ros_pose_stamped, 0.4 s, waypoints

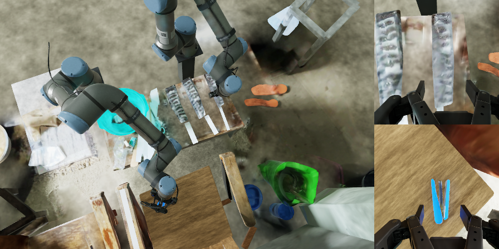R 773 -156 -31, 15 -24 -96, -70 -71 6, 62. L 369 347 70, -26 1 -96, 5 100 0, 70. Camera 785 -20 1427, -23 10 -97, 39 92 0
right_pose: {position: {x: 0.7731, y: -0.1562, z: -0.0308}, orientation: {x: 0.917, y: -0.374, z: 0.117, w: 0.081}}
right_gripper: {position: 0.0622}
left_pose: {position: {x: 0.3693, y: 0.3467, z: 0.0702}, orientation: {x: -0.024, y: -0.991, z: -0.003, w: 0.133}}
left_gripper: {position: 0.0695}

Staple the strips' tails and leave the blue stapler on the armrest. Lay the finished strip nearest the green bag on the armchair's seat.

right_pose: {position: {x: 0.7741, y: -0.1588, z: -0.0408}, orientation: {x: 0.917, y: -0.373, z: 0.116, w: 0.081}}
right_gripper: {position: 0.0624}
left_pose: {position: {x: 0.3656, y: 0.3483, z: 0.0602}, orientation: {x: -0.024, y: -0.991, z: -0.002, w: 0.132}}
left_gripper: {position: 0.0692}
